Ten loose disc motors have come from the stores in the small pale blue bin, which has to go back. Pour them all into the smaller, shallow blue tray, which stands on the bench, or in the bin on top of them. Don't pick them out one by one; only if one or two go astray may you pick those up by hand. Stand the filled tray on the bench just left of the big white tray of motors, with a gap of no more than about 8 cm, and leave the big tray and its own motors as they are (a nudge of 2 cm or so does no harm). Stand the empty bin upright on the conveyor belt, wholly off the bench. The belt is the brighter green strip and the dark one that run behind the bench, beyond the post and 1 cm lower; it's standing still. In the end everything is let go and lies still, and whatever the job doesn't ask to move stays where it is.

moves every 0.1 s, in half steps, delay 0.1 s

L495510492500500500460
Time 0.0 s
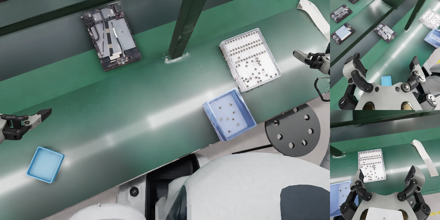C579 R636661334476559577596501528121e631656213 L441626278533556576592498462121e454629173

L487522485500500500460
L470550464492498503460e513472459
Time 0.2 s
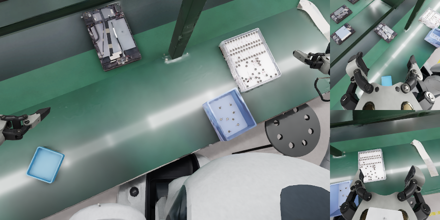C579 R636661334476559577596501528121e631656213 L441627278533555577592499461100e454629172

L459572449485498507460e514458449
L447598430469498512460
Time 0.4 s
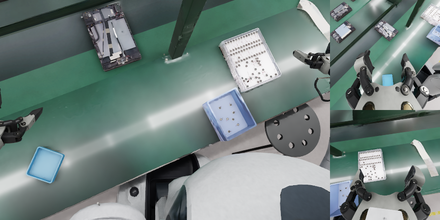C579 R636661334476559577596501528121e631656213 L437632274531558575592500461072e456627169

L441606424459496515460
L439608422455496519475e484448471
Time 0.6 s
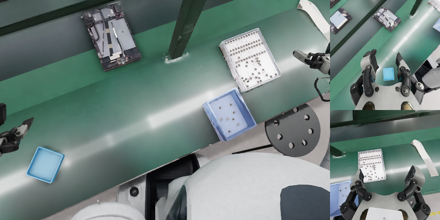C579 R636661334476559577596501528121e631656213 L432642267527568568593500462043e456623165

L441606422455498519488e480446475
L445610420453498517500
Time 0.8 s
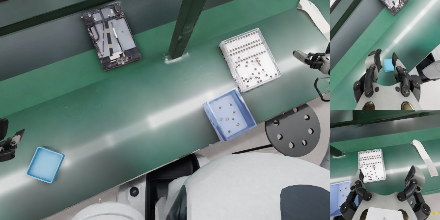C579 R636661334476559577596501528121e631656213 L425653259521579557593501464026e455619163

L447612422453496515500
L457616429459498513500e482482503
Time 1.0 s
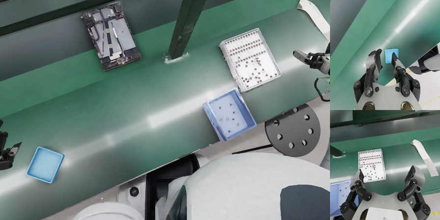C579 R636661334476559577596501528121e631656213 L419664251515589543594501465025e453616162

L464618435467498510500e486488503
L478614442480498505500
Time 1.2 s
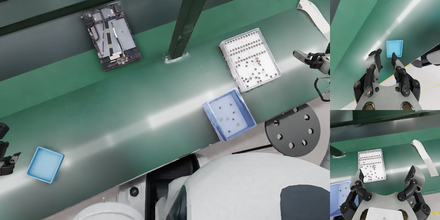C579 R636661334476559577596501528121e631656213 L414675245510595531594502465025e452615163

L487606453490498499500
L498576474e512514501
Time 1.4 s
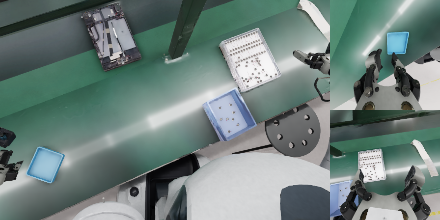C579 R636661334476559577596501528121e631656213 L412686239508597525594501465025e452617163

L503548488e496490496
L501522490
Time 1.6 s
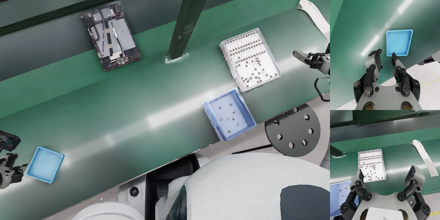C579 R636661334476559577596501528121e631656213 L412693237509596525594500466025e454619163

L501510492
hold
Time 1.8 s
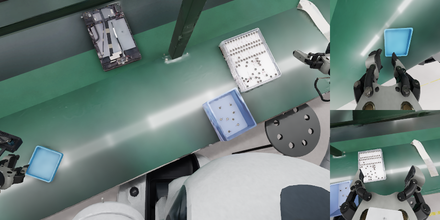C579 R636661334476559577596501528121e631656213 L412695237509597525594500466025e453618163

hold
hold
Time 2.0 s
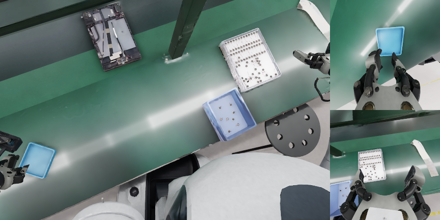C579 R636661334476559577596501528121e631656213 L412695237509597525594500466025e453618163

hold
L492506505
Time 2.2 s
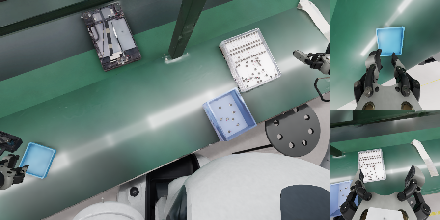C579 R636661334476559577596501528121e631656213 L412695237509597525594500466025e453618163

L483510513500498500500
L472534526502496500500e464494526
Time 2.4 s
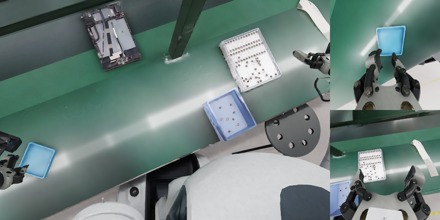C579 R636661334476559577596501528121e631656213 L411695237509597524594500466025e452618164

L467556536502494500500e455498537
L482564523
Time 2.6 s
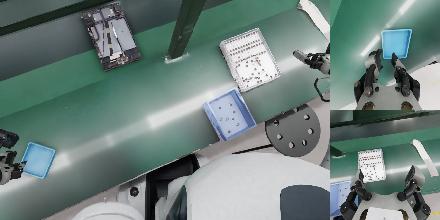C579 R636661334476559577596501528121e631656213 L407699240508596526595501468025e449618167

L499560518
L505540514e479492517
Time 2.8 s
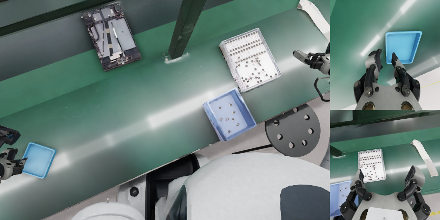C579 R636661334476559577596501528121e631656213 L406706242508597525595501469025e446619170

L505524510e469472510
L502510498498502500475
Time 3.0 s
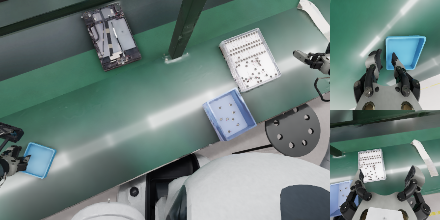C579 R636661334476559577596501528121e631656213 L406709244508596526595501470025e444618172

L502506494498502500475
L500502500500500500486e480474503
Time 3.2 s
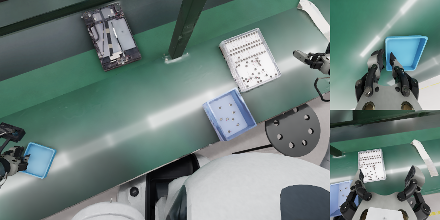C579 R636661334476559577596501528121e631656213 L406710243508596525595500469008e442616172

Le476466504
L500484494
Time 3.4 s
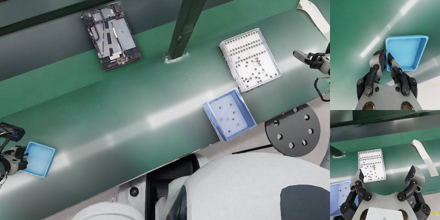C579 R636661334476559577596501528121e631656213 L406710244508596526595501469003e441614172

L500466496
L500454504
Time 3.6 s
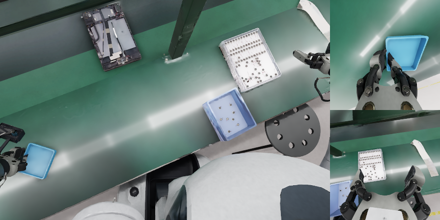C579 R636661334476559577596501528121e631656213 L406708243508597525595500469003e440612172

L500454504e480448493
L502474502e480458499
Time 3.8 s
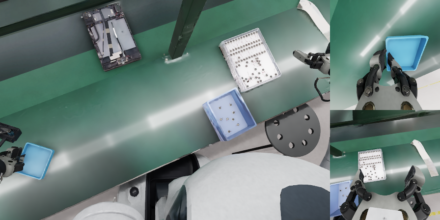C579 R636661334476559577596501528121e631656213 L406704243508596525595500469003e439609170

L500492500
hold
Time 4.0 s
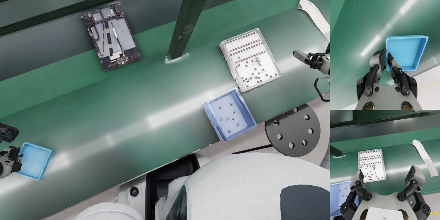C579 R636661334476559577596501528121e631656213 L406702243508597525595500469003e438606170

L502500504
L502500504
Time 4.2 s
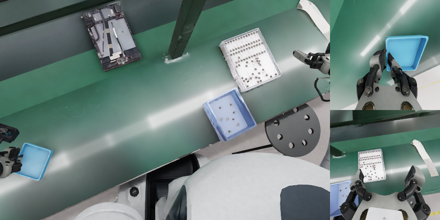C579 R636661334476559577596501528121e631656213 L406702243508597525595500469003e438605170

L502500504
hold
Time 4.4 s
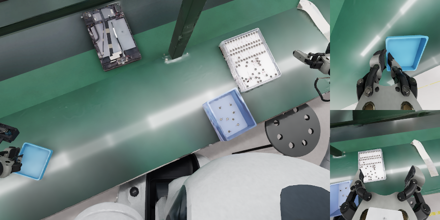C579 R636661334476559577596501528121e631656213 L406702243508597525595500469003e438605170

hold
hold
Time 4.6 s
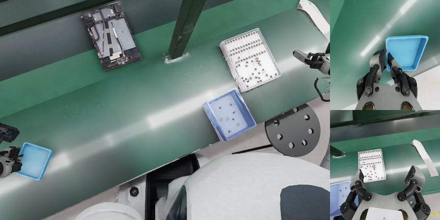C579 R636661334476559577596501528121e631656213 L406702243508596525595500469003e438605170

hold
L514498507
L525498514
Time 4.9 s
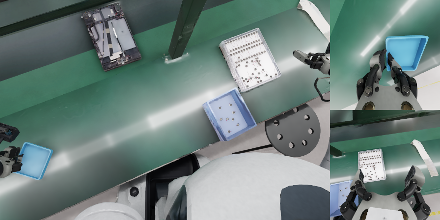C579 R636661334476559577596501528121e631656213 L406702243508596525595500469003e438605170

L556496530500504500498
L579494544498506500498e494498506
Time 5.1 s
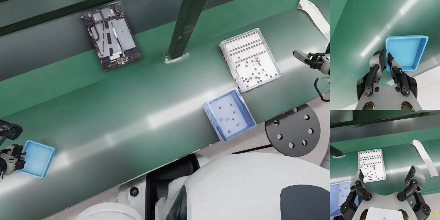C579 R636661334476559577596501528121e631656213 L410701246507597525595501469003e438605170

L608492562500516498498e489502515
L618490568500522500498
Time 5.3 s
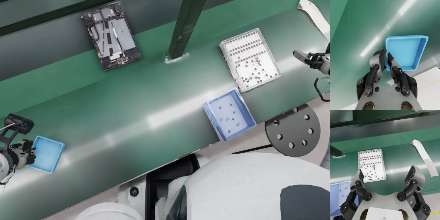C579 R636661334476559577596501528121e631656213 L418701250508597524594501467003e437605171

L623490571502528500498
L625488571502534498498
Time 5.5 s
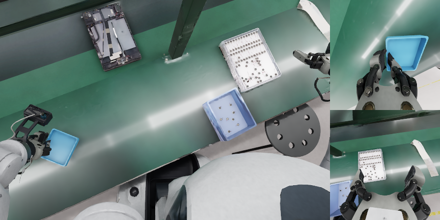C579 R636661334476559577596501528121e631656213 L430700257510597523591501460003e435606174

L623490571500536498498
L623490573500536500498
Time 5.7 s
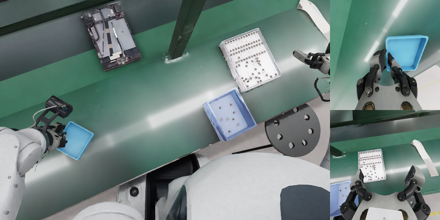C579 R636661334476559577596501528121e631656213 L442699263513597522586500449003e432607180

L623490571502536500498
L625490571502536498498
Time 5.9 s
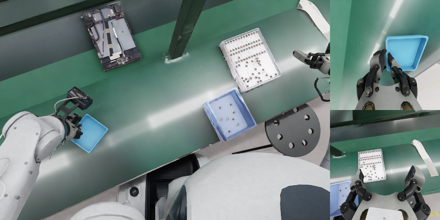C579 R636661334476559577596501528121e631656213 L454699270515597520580500439003e428608188

L623490571502536500498
L623488575502536500498
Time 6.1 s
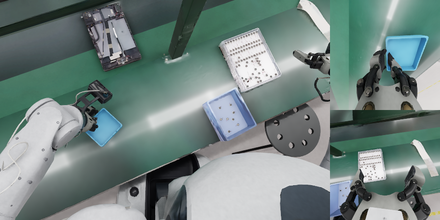C579 R636661334476559577596501528121e631656213 L466698276518597518572500430003e427612198

L629488575502534498498
L629488577504534498498
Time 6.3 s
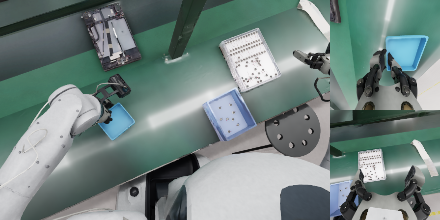C579 R636661334476559577596501528121e631656213 L478698282519597515562500422003e430620207

L629490577504532498498
L629490575502528498498
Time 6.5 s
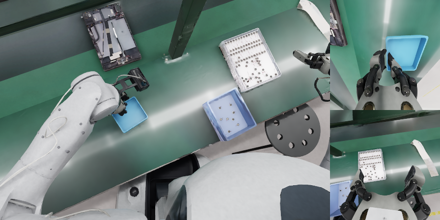C579 R636661334476559577596501528121e631656213 L490697288521597513553500415003e436629216

L629492571502522498498e570540611
L629492571502516498498e570522611
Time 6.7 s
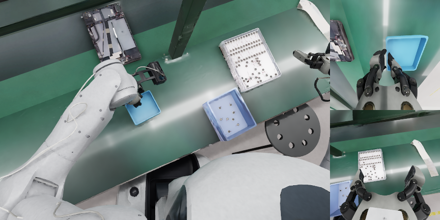C579 R636661334476559577596501528121e631656213 L503697295523597511545500411003e444636226

L624496569502510500498
L628496567
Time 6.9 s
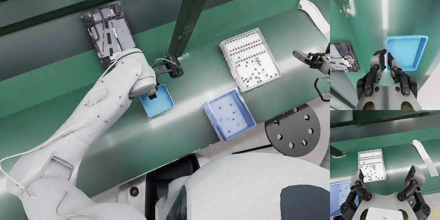C579 R636661334476559577596501528121e631656213 L515697302523597510541500409003e451638237

L628496563
L628496561e594486591
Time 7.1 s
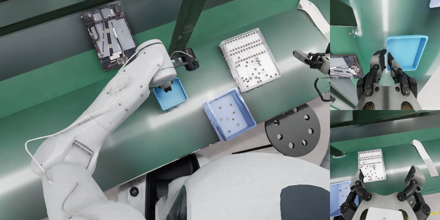C579 R636661334476559577596501528121e631656213 L527697308524597510540500408003e461640245

L628500561e594472589
L624500565
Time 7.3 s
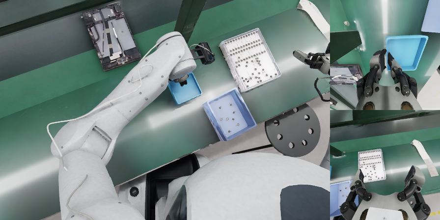C579 R636661334476559577596501528121e631656213 L540697313524597510540499409003e471639253

L614518558
L607536553
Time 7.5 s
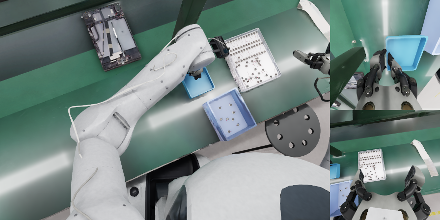C579 R636661334476559577596501528121e631656213 L553698320524596510540500408003e482636260

L566550533
L535548516
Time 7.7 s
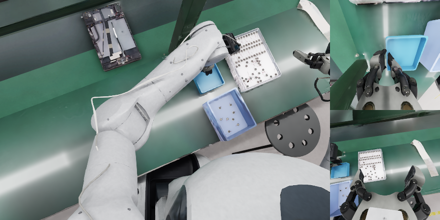C579 R636661334476559577596501528121e631656213 L562703324525596511540500408003e492634264

L507538509
L504524504
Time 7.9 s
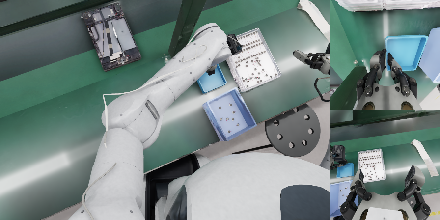C579 R636661334476559577596501528121e631656213 L565707325524597510540500408003e497633265

L502508504502502500524
L502502502500502500524
